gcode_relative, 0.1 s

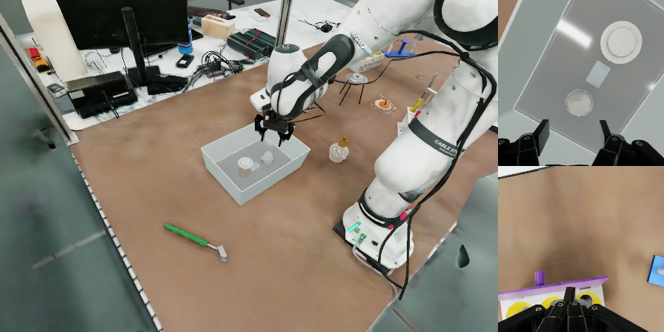R 711 -464 193, 17 -7 -98, -22 -97 3, 0. L 417 585 106, 0 0 -100, 85 52 0, 64. Camera -57 1133 788, 48 -45 -76, -62 -78 7

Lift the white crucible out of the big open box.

T1 G91 G1 X4.5 Y-1.5 Z-6.3 A0.3 B0.5 C0.0 S0.0
T2 G91 G1 X0.0 Y0.0 Z0.0 A-0.1 B0.0 C0.2 S63.7
